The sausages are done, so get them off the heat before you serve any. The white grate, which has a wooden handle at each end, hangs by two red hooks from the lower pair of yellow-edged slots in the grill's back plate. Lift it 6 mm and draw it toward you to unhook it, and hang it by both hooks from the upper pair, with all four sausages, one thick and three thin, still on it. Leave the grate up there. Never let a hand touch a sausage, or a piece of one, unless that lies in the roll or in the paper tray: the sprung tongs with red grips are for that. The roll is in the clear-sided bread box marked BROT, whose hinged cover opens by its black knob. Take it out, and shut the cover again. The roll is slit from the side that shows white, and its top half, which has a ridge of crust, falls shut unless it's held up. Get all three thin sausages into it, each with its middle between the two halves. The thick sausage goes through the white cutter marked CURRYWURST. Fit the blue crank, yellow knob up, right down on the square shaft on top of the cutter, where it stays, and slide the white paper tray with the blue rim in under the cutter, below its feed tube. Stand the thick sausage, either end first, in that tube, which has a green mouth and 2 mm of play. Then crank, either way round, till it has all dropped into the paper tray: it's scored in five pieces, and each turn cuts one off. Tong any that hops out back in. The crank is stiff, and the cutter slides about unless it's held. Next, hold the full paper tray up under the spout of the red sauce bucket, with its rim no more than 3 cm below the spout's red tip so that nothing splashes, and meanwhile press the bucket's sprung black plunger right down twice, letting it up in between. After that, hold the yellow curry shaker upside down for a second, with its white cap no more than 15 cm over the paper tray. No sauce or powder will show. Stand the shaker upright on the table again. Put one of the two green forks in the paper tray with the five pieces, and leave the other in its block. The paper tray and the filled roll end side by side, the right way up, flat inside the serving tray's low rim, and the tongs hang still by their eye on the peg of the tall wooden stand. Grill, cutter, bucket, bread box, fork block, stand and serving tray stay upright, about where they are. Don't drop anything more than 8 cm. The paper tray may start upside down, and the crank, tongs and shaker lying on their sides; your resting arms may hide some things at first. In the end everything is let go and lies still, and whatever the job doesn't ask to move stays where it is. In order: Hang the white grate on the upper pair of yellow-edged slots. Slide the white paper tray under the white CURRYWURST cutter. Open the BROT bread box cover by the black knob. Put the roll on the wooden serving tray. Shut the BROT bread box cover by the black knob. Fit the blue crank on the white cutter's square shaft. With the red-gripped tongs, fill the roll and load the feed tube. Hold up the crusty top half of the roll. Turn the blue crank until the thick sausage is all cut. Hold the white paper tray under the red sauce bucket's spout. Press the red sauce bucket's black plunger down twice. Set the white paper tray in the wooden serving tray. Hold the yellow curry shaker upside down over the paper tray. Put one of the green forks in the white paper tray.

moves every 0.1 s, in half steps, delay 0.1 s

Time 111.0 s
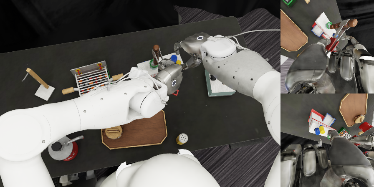C573 R539714351483598497519500402042e582619272 L523704333489573567595487529018e436637268

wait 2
L498506500503502505490
L498512500505502507490
L498514500504502509490
L498516500504502509490e530464504
L498516500e534458504
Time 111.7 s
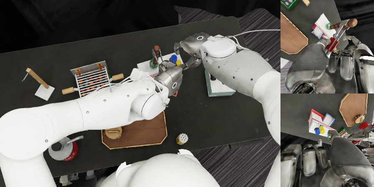C573 R539714351483598497519500402042e582619272 L523707332486570570596491528017e438636269

L502510502
L500512500
L500514500e520484502
L500514500e526478503
L502512500
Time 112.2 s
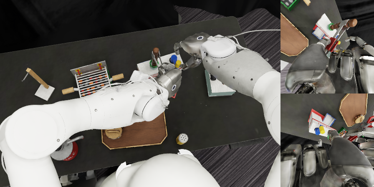C573 R539714351483598497519500402042e582619272 L523711333486570570596492528017e444630269

L500518500
L500524498
L500526498e524494504
L500528500e528492505
L500526500
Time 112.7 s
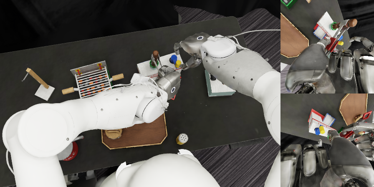C573 R539714351483598497519500402042e582619272 L523716333486570570596492528017e448630270

L498528498
L500528500
L500528500
L500524498
L500520498e514506503
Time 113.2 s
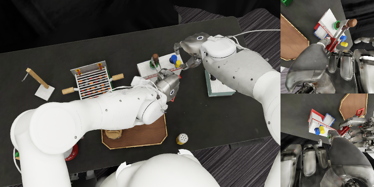C573 R539714351483598497519500402042e582619272 L523723333486569570596492527017e451633272

L500510500e512500502
hold
hold
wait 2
L500500500502500500514
L500500500502500500506
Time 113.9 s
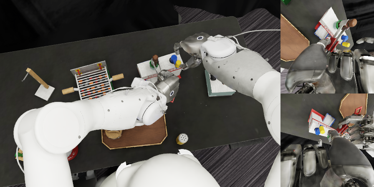C573 R539714351483598497519500402042e582619272 L523725333486569571596492527017e452634272

hold
hold
hold
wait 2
L500502500500500500507
L500502500500500500507
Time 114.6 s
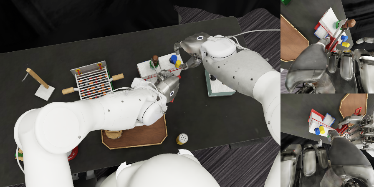C573 R539714351483598497519500402042e582619272 L523725333486569571596492527022e452634272

hold
hold
hold
hold
L503498493
L505496485
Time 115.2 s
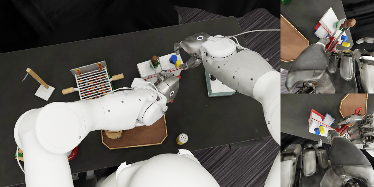C573 R539714351483598497519500402042e582619272 L523725332486569571596492527025e452634272

L511494474
L515492462
L495488460496492491500
L473484460493484480500
L429474464491472464500
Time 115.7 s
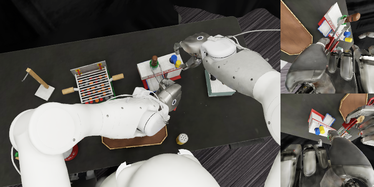C573 R539714351483598497519500402042e582619272 L524723323486571569594488531025e447633270

L396468466485462450500e349528447
L381472472485456448500e341542426
L373476472485454448500
L372482476488454455500
L373490482491454460500
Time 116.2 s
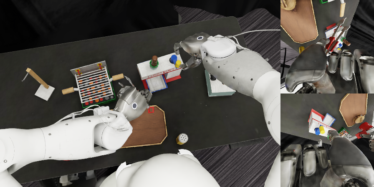C573 R539714351483598497519500402042e582619272 L496715314498582557564457564025e414640253

L368500486492454464500
L368506488492456468500
L369512492493456470500
L371512494495456473500
L371522496495456471500
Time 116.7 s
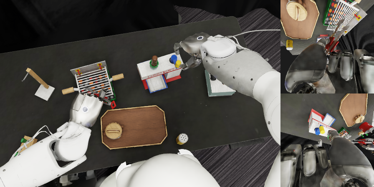C573 R539714351483598497519500402042e582619272 L461715312503586552515448584025e394652223

L372524500496456467500
L377528506499458461500
L378530512501458460500
L381534516502460456500
L384538521503460452500
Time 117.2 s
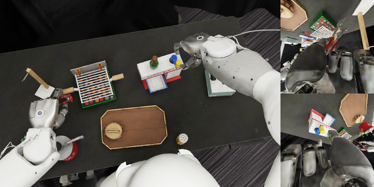C573 R539714351483598497519500402042e582619272 L427723314513584553462454581025e392652210

L386542523505460450500
L387542526508460449500
L400538524507464452500
L410534522506468458500
L440526525504476470500
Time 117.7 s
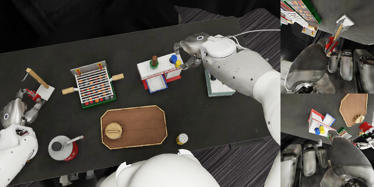C573 R539714351483598497519500402042e582619272 L396734320527571565420479556025e393657213

L466520528502484480500
L491510527502494488500
L508504522
L508500514
L503500505
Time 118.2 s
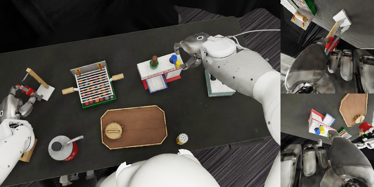C573 R539714351483598497519500402042e582619272 L391737326530566569413490548025e395663218

hold
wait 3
L501498506493494503500
L500498510489488506500
L504498513491490504500
L506498513495494503500
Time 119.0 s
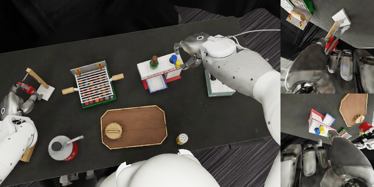C573 R539714351483598497519500402042e582619272 L391737328524570567411490544025e395662220

L508502514
L506504511
L506504511
L506504511
L508504514
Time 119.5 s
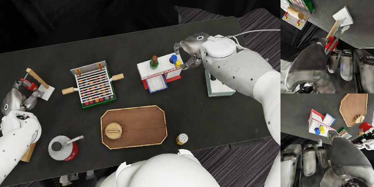C573 R539714351483598497519500402042e582619272 L392738331522572566410489542025e396664223

L508504514
L504506509
L503506505
L502504500
hold
